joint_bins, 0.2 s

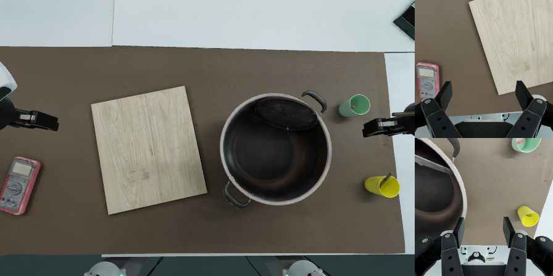R joints 2 -1 -4 -93 -2 89 -3, 540 -426 336, -6 -4 -100, 4 -100 4, 57. L joints -5 0 0 -91 0 90 5, 553 406 338, -4 1 -100, -10 -100 0, 87. Camera 458 10 879, 12 -2 -99, 0 -100 2

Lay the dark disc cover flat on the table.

131 143 132 153 131 115 101 168 128 128 128 128 128 128 128 253
